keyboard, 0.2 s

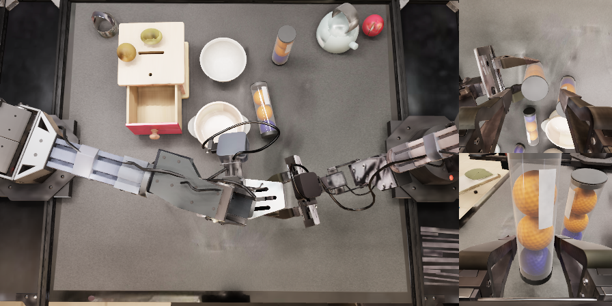R 74 857 44, -89 37 -25, -26 3 96, 41. L 44 739 35, 26 96 5, -96 26 -9, 61. Camera 943, 0 98 18, 100 0 0

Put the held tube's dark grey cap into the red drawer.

R> x41 L> d1 f1
